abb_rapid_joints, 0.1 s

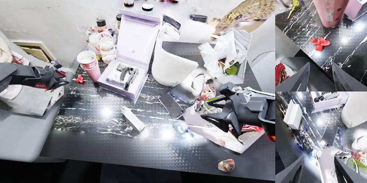R joints -11 75 51 -133 -52 -5 34, 368 -213 227, 40 50 -77, 79 -61 1, 56. L joints 39 -49 -52 49 22 -48 -4, 604 409 79, 45 -40 -80, -81 -55 -18, 43. Torso joints 27. Base. Camera 219 25 614, 50 0 -87, -1 -100 0
T_ROB_R: MoveAbsJ [-11.0,75.0,51.0,-132.8,-51.5,-4.7,33.8], vmax, fine, tool0;
T_ROB_R: g_MoveTo 55.9;
T_ROB_L: MoveAbsJ [39.4,-49.5,-51.9,49.4,21.5,-47.8,-3.8], vmax, fine, tool0;
T_ROB_L: g_MoveTo 42.7;
Set_torso [26.7];
Set_base [0.0,0.0,0.0];

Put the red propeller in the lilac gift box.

T_ROB_R: g_MoveTo 56.8;
T_ROB_L: MoveAbsJ [40.2,-49.4,-52.5,47.3,20.5,-48.3,-2.1], vmax, fine, tool0;
T_ROB_L: g_MoveTo 43.7;
